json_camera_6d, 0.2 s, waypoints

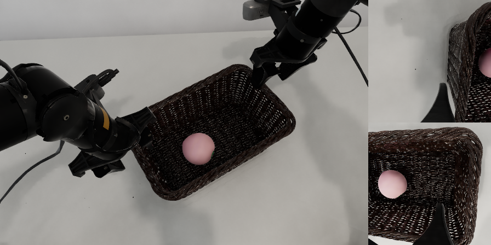R 156 -84 562, -21 50 84, 87 -30 39, 56. L -87 51 524, 26 32 91, 80 -60 -2, 54. Camera 606, -5 -50 -87
{"right": {"position": [0.156, -0.084, 0.562], "rotation": [-0.452, -0.813, 0.368, 0.868, -0.305, 0.393], "gripper": 0.056}, "left": {"position": [-0.087, 0.051, 0.524], "rotation": [-0.536, -0.738, 0.410, 0.802, -0.596, -0.024], "gripper": 0.054}}

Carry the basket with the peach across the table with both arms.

{"right": {"position": [0.163, -0.086, 0.572], "rotation": [-0.471, -0.803, 0.365, 0.853, -0.308, 0.421], "gripper": 0.055}, "left": {"position": [-0.087, 0.051, 0.523], "rotation": [-0.536, -0.738, 0.410, 0.802, -0.596, -0.024], "gripper": 0.055}}
